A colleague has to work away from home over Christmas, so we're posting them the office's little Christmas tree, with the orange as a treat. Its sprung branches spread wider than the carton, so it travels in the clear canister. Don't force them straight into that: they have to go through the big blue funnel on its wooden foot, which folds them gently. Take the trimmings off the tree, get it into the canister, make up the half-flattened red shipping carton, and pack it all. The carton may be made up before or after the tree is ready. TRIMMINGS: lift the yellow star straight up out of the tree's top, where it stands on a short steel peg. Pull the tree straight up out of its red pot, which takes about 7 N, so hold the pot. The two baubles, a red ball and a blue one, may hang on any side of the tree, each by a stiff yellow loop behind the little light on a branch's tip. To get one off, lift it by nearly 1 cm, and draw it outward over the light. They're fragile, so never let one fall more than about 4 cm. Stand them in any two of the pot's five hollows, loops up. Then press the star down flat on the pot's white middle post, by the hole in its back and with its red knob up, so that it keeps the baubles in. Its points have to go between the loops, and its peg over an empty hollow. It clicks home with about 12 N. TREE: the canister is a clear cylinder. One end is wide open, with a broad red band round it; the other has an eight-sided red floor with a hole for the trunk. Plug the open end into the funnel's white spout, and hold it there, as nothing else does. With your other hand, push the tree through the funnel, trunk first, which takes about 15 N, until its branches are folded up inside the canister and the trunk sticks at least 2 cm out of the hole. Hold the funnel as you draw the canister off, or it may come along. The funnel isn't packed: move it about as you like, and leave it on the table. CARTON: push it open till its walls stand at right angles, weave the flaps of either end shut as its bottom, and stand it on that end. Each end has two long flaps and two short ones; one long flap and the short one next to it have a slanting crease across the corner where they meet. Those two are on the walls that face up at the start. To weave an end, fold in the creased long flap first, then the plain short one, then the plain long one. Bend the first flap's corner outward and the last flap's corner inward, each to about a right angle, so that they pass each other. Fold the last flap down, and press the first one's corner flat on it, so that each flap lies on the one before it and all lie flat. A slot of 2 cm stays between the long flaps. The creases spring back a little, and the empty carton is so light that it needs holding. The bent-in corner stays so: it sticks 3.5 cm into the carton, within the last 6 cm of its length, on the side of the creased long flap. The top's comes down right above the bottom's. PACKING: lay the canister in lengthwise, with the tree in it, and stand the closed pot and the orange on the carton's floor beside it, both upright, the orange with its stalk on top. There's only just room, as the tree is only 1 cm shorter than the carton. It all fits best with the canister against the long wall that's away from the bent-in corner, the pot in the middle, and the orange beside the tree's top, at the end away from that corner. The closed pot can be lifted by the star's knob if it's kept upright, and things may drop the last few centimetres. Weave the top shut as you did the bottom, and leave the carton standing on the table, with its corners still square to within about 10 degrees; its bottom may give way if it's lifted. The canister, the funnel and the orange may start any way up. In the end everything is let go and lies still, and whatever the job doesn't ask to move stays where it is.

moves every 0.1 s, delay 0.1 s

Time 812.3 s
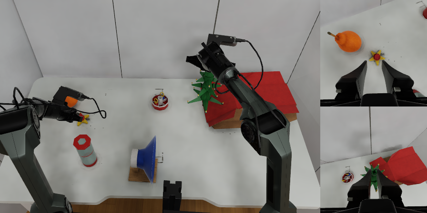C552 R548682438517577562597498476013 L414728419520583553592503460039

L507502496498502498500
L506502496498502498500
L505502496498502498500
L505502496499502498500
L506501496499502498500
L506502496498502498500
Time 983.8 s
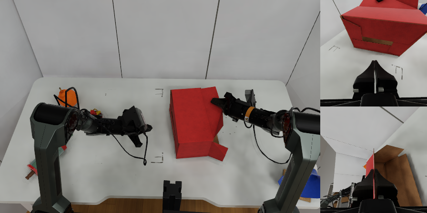C552 R551707417427527563537593503003 L492726400580553530535501406000

L498501500
hold
hold
hold
L499501499
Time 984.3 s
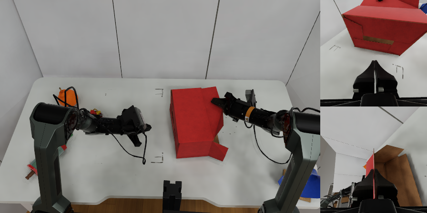C552 R551707417427527563537593503003 L491727400580553530535501406000

hold
hold
hold
R496494497501501496499 L485493500501496504500
R492489494501502492499 L472487500502492508500
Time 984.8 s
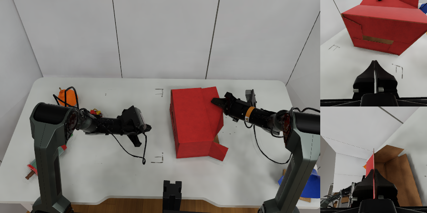C552 R551707417428527563537593503003 L491726400580553529535500406000

R491486494501503490499 L466485499502490510500
R490484490501505489499 L462485498502487512500
R492483487501507488499 L459485496503485512500
R494486487500507490499 L464488496503486511500
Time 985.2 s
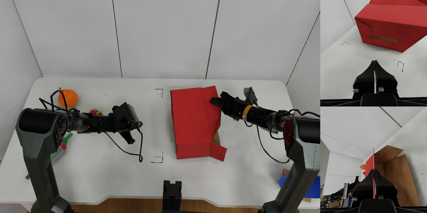C552 R549703414434535566549587503003 L482720400571558539544507410000

R496486486500508490499 L463487495504485510500
R497485484500509489499 L461484495505482510500
R498488487500508491499 L467487496504485508500
R497488486499509490499 L465486496505483507500
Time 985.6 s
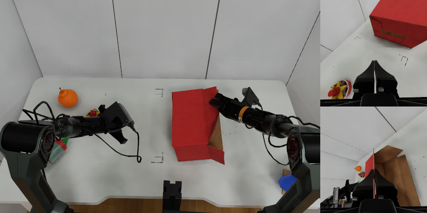C552 R548699410445543571561580499003 L471714399558562553556517419000

R496487485499510488499 L462484494506480507500
R492486485498510486499 L458484492505476508500
R490487487498511485499 L457486492504475508500
R484488493498509484499 L459493492498476507500
